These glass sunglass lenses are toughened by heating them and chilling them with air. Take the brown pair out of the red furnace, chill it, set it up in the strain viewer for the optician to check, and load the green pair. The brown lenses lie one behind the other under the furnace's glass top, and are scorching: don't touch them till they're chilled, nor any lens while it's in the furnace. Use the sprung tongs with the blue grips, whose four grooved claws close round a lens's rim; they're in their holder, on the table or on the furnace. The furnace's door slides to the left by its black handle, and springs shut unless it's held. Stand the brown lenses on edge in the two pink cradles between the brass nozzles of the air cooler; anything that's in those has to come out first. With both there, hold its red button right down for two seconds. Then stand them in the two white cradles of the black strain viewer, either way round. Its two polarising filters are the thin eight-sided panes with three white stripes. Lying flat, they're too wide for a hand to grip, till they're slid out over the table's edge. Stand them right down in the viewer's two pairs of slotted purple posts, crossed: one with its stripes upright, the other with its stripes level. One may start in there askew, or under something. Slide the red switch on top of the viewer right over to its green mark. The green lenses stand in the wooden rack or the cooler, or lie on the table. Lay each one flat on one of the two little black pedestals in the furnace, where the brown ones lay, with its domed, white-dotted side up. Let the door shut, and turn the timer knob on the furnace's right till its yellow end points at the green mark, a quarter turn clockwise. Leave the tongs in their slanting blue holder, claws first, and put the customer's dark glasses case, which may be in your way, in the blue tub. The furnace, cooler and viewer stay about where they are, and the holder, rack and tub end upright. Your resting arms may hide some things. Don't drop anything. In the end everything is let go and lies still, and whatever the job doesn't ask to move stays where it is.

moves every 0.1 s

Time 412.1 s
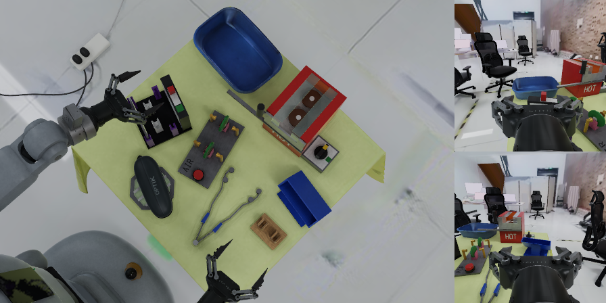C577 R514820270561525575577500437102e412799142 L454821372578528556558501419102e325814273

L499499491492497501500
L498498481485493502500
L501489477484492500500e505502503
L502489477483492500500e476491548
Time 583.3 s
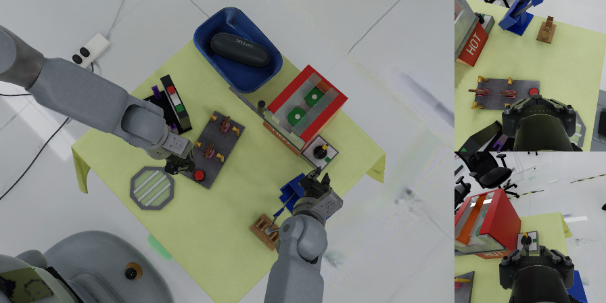C577 R560839322530573561570526434022e518747195 L478844320533593483457499410000e389712352

R503504506 Le507491494
R505504504 Le509488493
R503504505501499500500
R503504505
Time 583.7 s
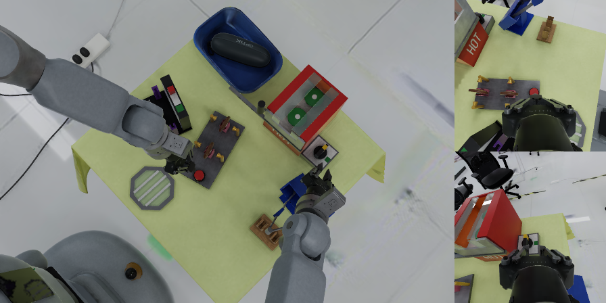C577 R562841324529573562571527435022e518748197 L478844320534593483457500410000e391709351

R503504502
R502501502 Le505494496
Le505494496
hold
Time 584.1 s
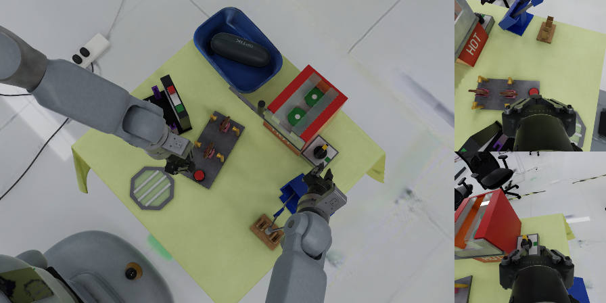C577 R563841325529572562571527435022e518749198 L478844320534593483457500410000e392708350

hold
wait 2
R501507503
R504515507500501500500
R504519509
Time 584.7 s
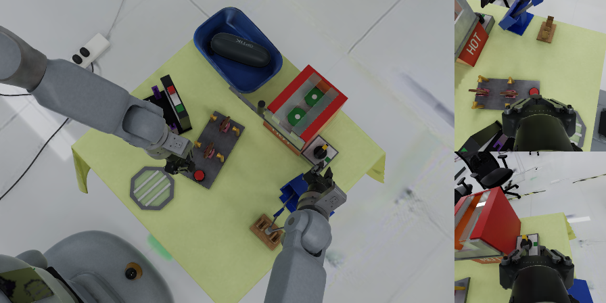C577 R563845327529572562571528435022e518751201 L478844320534593483457500410000e392708350

R504518509500502500500
R501511507
R496505506
R495500506
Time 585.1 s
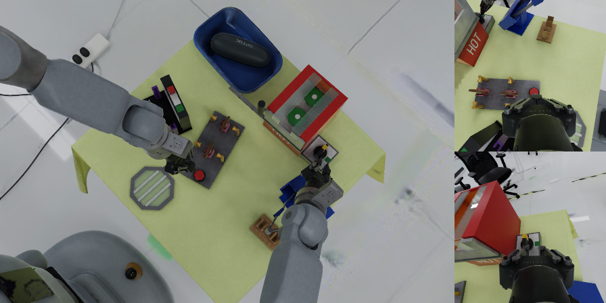C577 R563849330530572562570527434022e517753205 L478844320534593483457500410000e392708350

R494500506
R493499506
R492500506
R494499505
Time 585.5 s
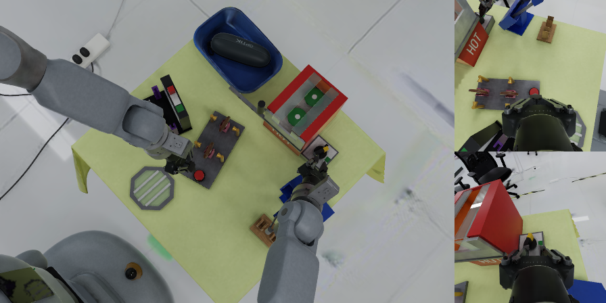C577 R561849332531573562570527433022e516754206 L478844320534593483457500410000e392708350

R495499506
R496499507
R497499506
R501499506
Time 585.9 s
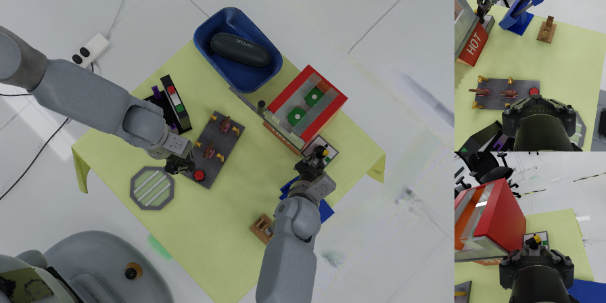C577 R559849334530573562570527434022e516754208 L478844320534593483457500410000e392708350

R504499506
R504499505e498505503
R503499502e499505500
R503497501
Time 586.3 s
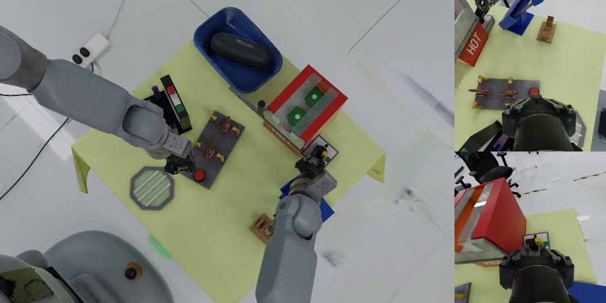C577 R559850335530573562570528434022e516755208 L478844320534593483457500410000e393708350

R503496501
R503496501
R503496501
R503496501
R503496501
R503496501
R498486492 L503507499
R493476482500500498500 L506515498
R491473478 L506519497
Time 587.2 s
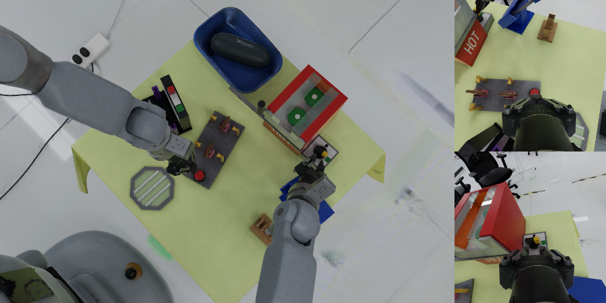C577 R558844330531573561570526433022e517752202 L479848320533593483457499410000e395710350

R495476476500496496500 L504515498
R500477472499492493500 L503512499
R504481471498493493500 L502510499
R503483471498493494500 L501509499
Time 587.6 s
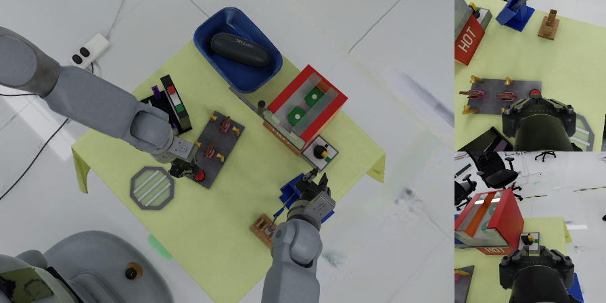C577 R558836320532570563578519440022e518746190 L481852320534593483457499410000e397714349

R503482470498492493500e498491465 L501508500
R506483469498493493500e497492466 L500508499
R504482470499494494500 L499505499
R504481469499494494500 L499503499
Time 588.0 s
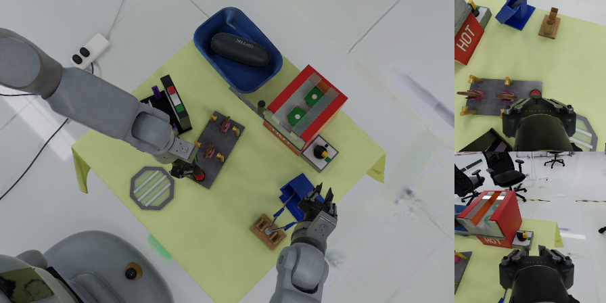C577 R560828309532568566585509449022e517742177 L481854320534593483457500410000e398715349

R505482469498495495500 L499502499
R505483469498497496500 L499502499
R505482470499497497500 L499502499
R505484471499498498500 L499502499
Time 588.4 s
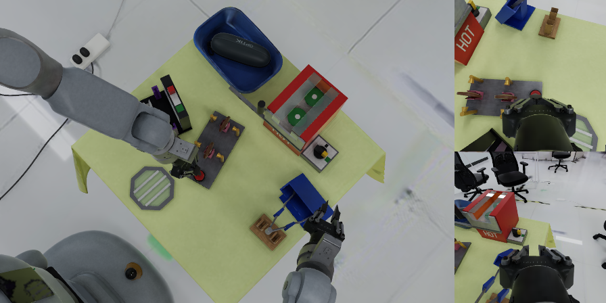C577 R562821297533568566588503453022e514738166 L481854320534593483457500410000e398715349

R504490481 L498502499
R502492486500499499500 L498501499
R501492485
R503492483499499499500
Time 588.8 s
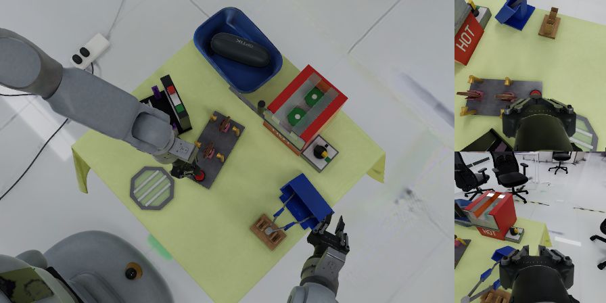C577 R563817291533567567589502455022e512736159 L481854320534593484457500410000e398715349

R502493487
R502495490
R502496491
R501497491
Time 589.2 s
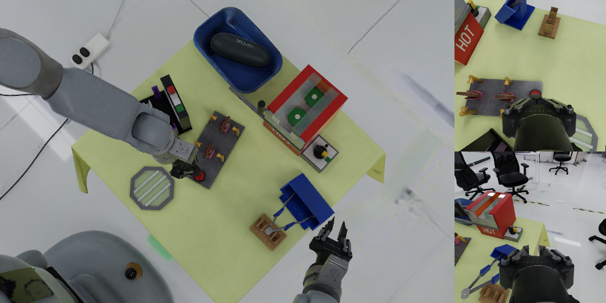C577 R564815288532567567589501455022e510735156 L481854319534593484457500410000e398715349

R501497491500500499500
R501497492
R501497493
R501497496
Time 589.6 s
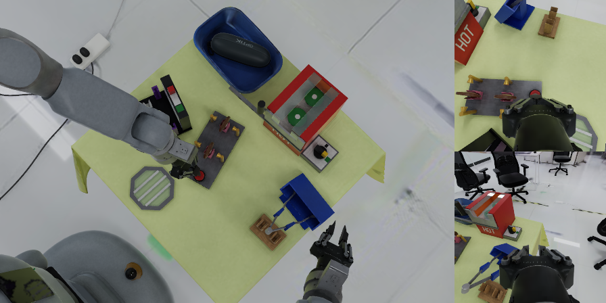C577 R564814285533567567590501455022e509735154 L481854319534593484457500410000e398715349

R501499497
hold
hold
hold
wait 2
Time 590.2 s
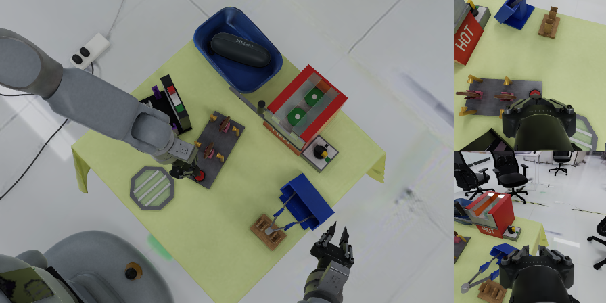C577 R564814285533567567589500455022e509735154 L481854319534593483457500410000e398715349

hold
L500501500
L500502500
L500502500
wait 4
L501501501
L501502501
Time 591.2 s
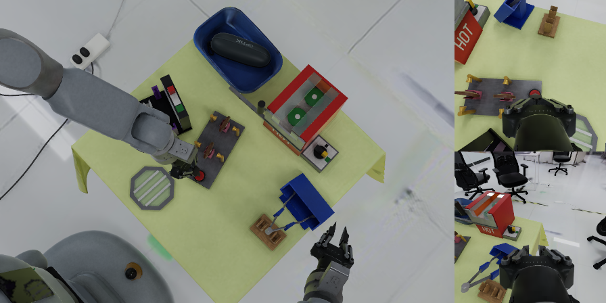C577 R564814285533567567589500455022e509735154 L481855319534593483457499410000e398716349

L501502501
hold
hold
hold
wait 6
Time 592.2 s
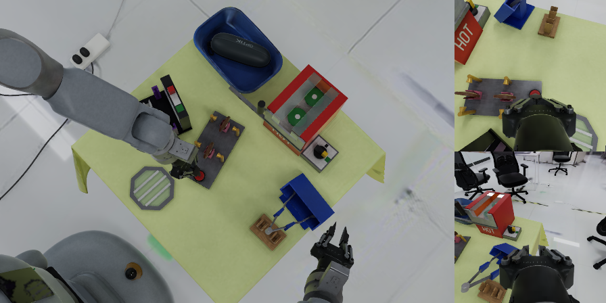C577 R564814285533567567589500455022e509735154 L481855319534593483457499410000e398716349

hold
hold
hold
hold
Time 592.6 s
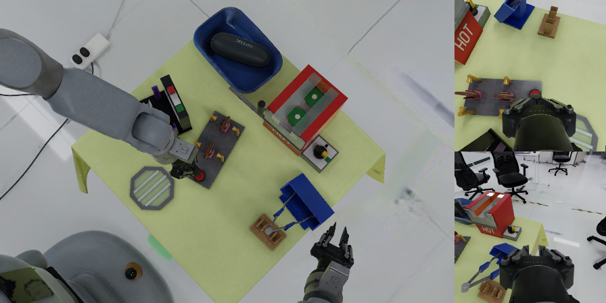C577 R564814285533567567589500455022e509735154 L481855319534593483457499410000e398716349

hold
hold
hold
hold
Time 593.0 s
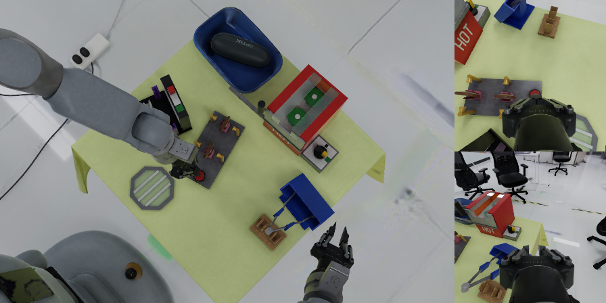C577 R564814285533567567589500455022e509735154 L481855319534593483457499410000e398716349

hold
hold
hold
hold
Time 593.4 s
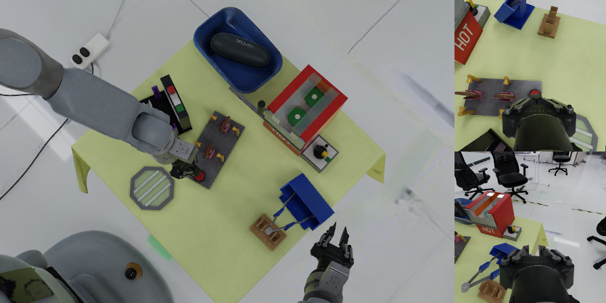C577 R564814285533567567589500455022e509735154 L481855319534593483457499410000e398716349

hold
hold
hold
hold
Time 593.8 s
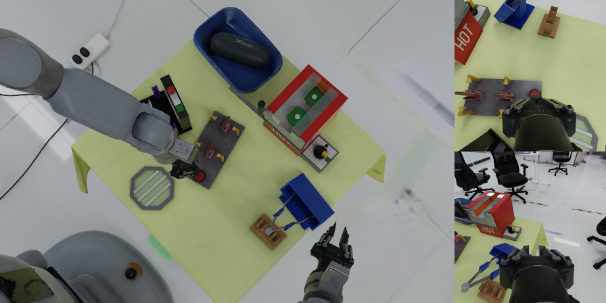C577 R564814285533567567589500455022e509735154 L481855319534593483457499410000e398716349

hold
hold
hold
hold
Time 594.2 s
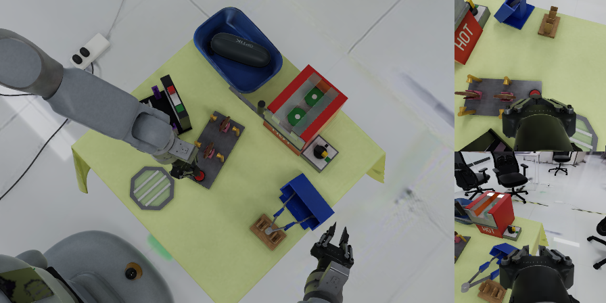C577 R564814285533567567589500455022e509735154 L481855319534593483457499410000e398715349

L503480506501501501514
L506458511502501501509
L518451525503502502532
L524458533502503504526
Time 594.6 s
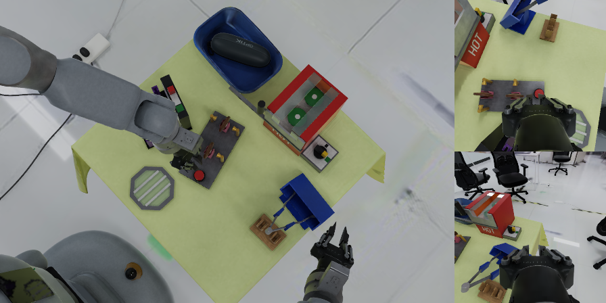C577 R564814285533567567589500455022e509735154 L482842325528595483454498411022e397707347

L520475533503502502540
L510488524503501501535
L500497512502501502524
L503495509502501501510
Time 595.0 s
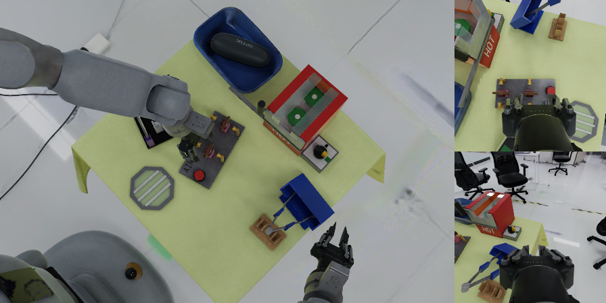C577 R564814285533567567589500455022e509735154 L485838333524596486452499412062e400705345

L502495509
L502495508501501500500
L502495508e505493494
L503495508501501500500e506493494
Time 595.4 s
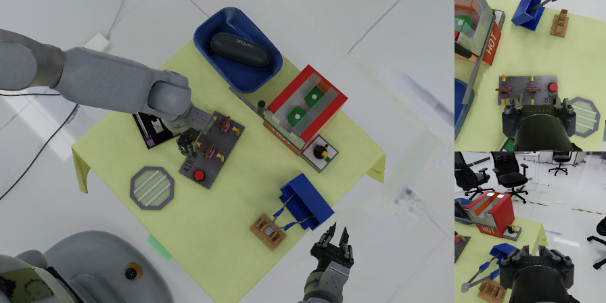C577 R564814285533567567589500455022e509735154 L484838336522597486451499413063e401704344

L503495505
L504496502
L504496500
L504496500
L504496500
L504496500
L504496500
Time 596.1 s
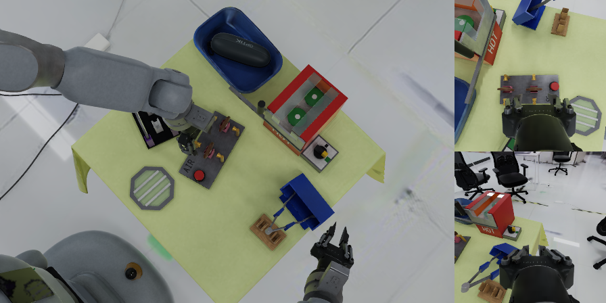C577 R564814285533567567589500455022e509735154 L484838337522597487451500413063e401703343

L503497500
L502498500
L502498499
L501499499
L501499500
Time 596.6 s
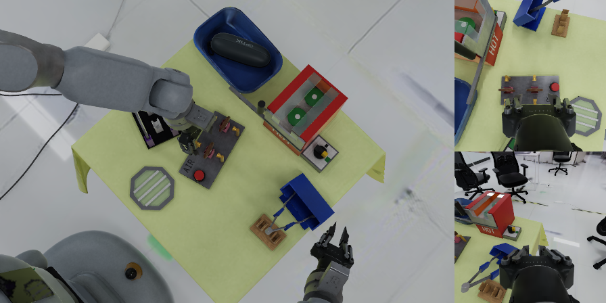C577 R564814285533567567589500455022e509735154 L484837337522597487451500413063e401703343

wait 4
L503510498
L505517496
L503518495
L503514497
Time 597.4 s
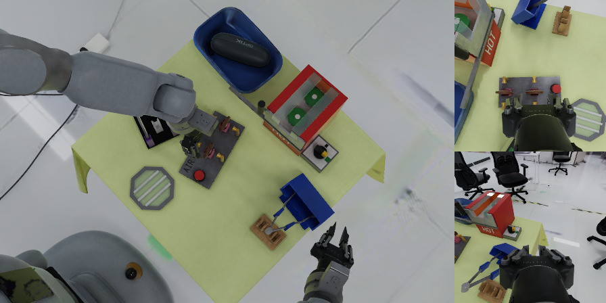C577 R564814285533567567589500455022e509735154 L486842336522597487450500413063e404707343

L504512498
L502512498
L502508499
L502507499
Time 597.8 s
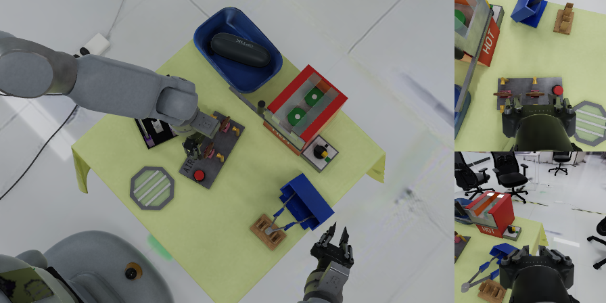C577 R564814285533567567589500455022e509735154 L487846336522597487451500413063e405709343

L502507498
L501508498
L501508498
L501507499
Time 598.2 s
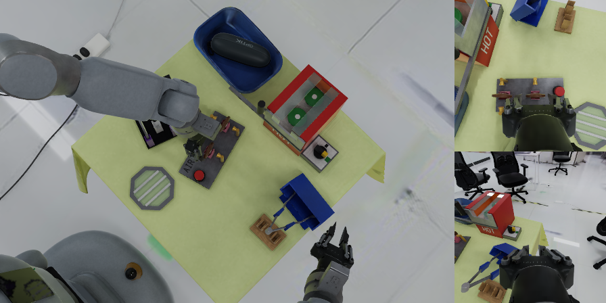C577 R564814285533567567589500455022e509735154 L487848335522597487450500413063e406711343

L501505499500500500477e498507503
L501502499500500500477e498505503
L499501500499499500483
L499501501500500500492
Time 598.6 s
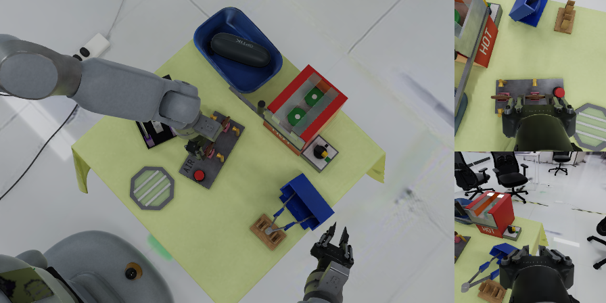C577 R564814285533567567589500455022e509735154 L488849335522597487450500413049e406712343

L499502501500500500492
L499502500500500500492
L499502500
L499502500
L499502500
L499501500
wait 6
L499487500
L499473500
L494466505500491500490
